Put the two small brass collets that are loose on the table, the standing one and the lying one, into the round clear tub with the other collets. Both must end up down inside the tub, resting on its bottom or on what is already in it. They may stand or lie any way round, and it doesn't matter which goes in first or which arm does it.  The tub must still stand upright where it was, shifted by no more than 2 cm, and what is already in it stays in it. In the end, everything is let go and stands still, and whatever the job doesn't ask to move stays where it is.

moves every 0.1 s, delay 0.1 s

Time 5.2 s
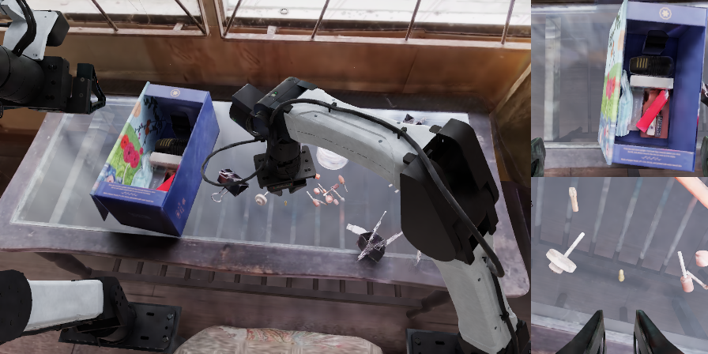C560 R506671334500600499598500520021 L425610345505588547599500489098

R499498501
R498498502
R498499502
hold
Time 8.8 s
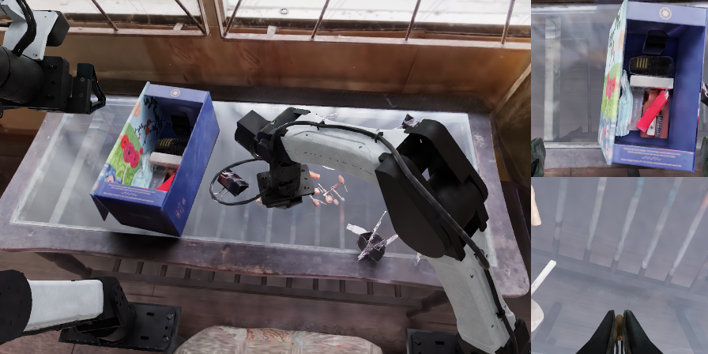C560 R506687334501600499598500519006 L425610345505588547599500489098

hold
hold
hold
R501500500500500500506
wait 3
R501491500
R500482500
R500466500
R500450500
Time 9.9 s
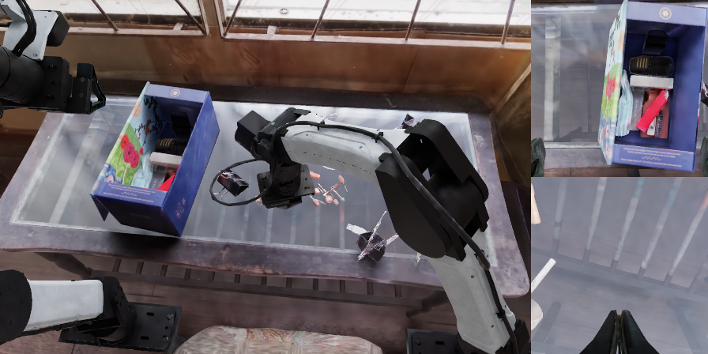C560 R507686334501600499598499520004 L425610345505588547599500489098

R501431505503500502500
R505420507504500502500
R516427514504500502500
R525440521504500502500
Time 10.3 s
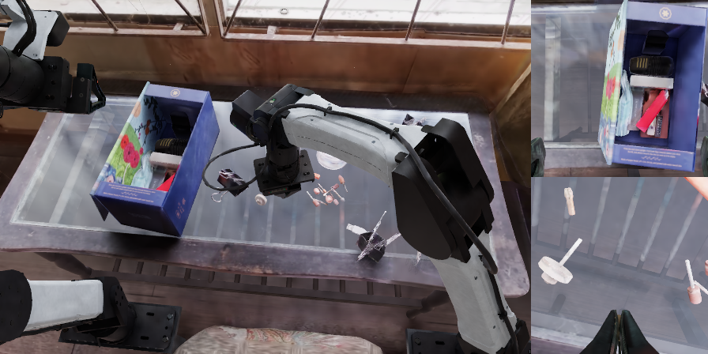C560 R505672336499600500598501521004 L425610345505588547599500489098

R535455525503501500500
R527469517
R524477519503499500500
R524484523504498501500
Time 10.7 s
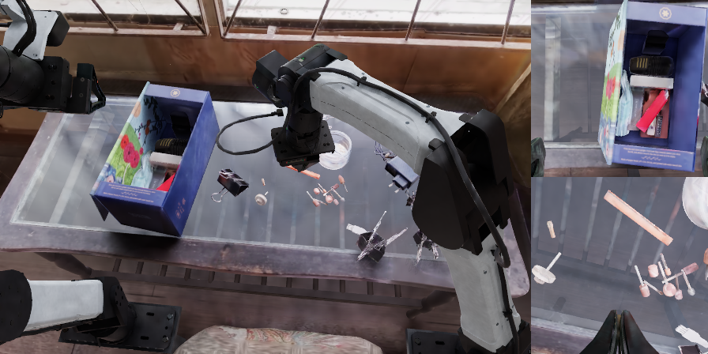C560 R514663344498600501598501518004 L425610345505588547599500489098

R529487529505498502500
R524487526505499502500
R523492528506499502500
R519497526506498502500
